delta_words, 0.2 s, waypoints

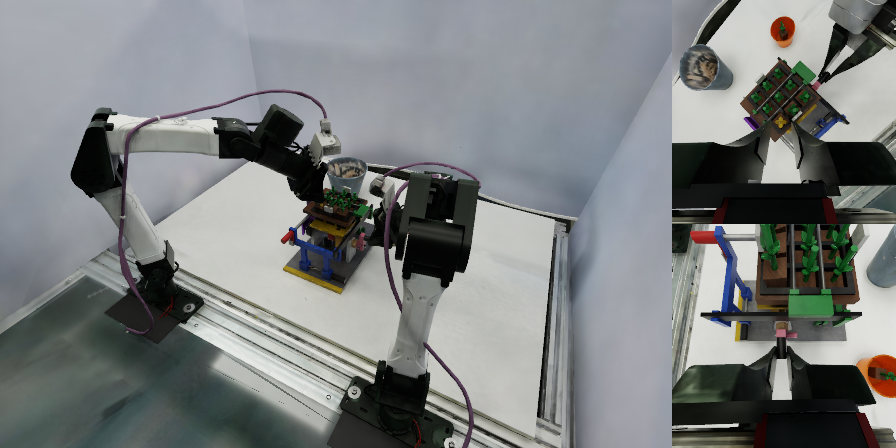R 87 585 658, -77 49 41, 48 1 88, 15. L -45 481 713, 72 61 32, 29 15 -94, 34. Camera 692, -1 63 77, 100 1 0

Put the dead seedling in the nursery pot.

R tipaway 0 close 15 L right 1 down 6 away 2 tipleft 1 close 1
